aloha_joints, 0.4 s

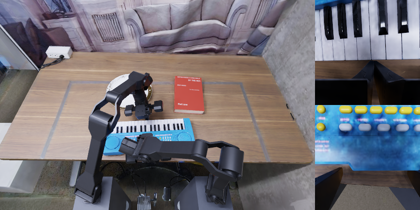R joints 69 99 59 -43 18 64, 159 24 21, 33 -1 -94, 7 -100 3, 86. L joints -24 131 106 -75 20 159, 342 34 30, -28 -24 -93, -1 97 -25, 0. Camera -114 10 822, 56 -3 -83, -1 -100 3
[-0.419, 2.278, 1.851, -1.317, 0.341, 2.773, 0.00, 1.209, 1.724, 1.026, -0.759, 0.315, 1.122, 1.00]

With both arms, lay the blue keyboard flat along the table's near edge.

[-0.399, 2.347, 2.007, -1.429, 0.337, 2.767, 0.00, 1.264, 1.663, 1.010, -0.812, 0.356, 1.178, 1.00]
